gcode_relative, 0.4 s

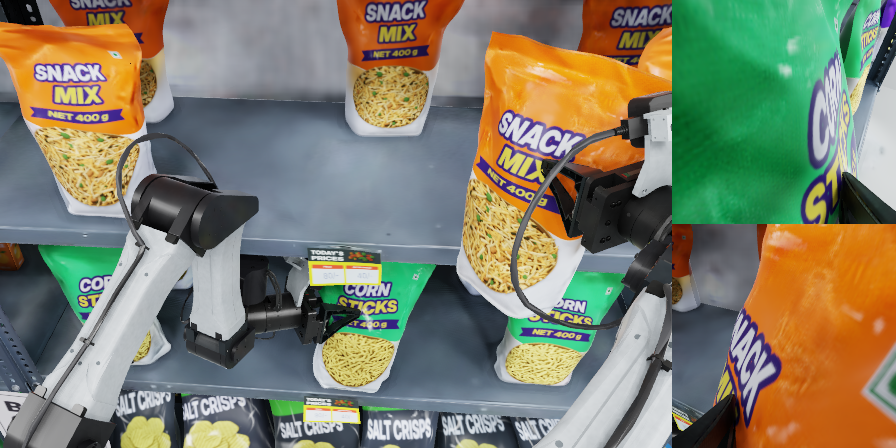R 240 -251 206, 88 46 -10, 46 -89 0, 51. L 386 -20 -194, 42 -88 -23, -88 -46 15, 56. Camera -246 -51 551, 74 5 -67, 7 -100 0

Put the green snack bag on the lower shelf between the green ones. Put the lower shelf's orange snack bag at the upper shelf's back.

T1 G91 G1 X0.0 Y0.0 Z0.0 A0.0 B0.0 C0.0 S15.3
T2 G91 G1 X-0.5 Y-0.1 Z-8.8 A0.1 B-0.1 C-0.3 S22.2
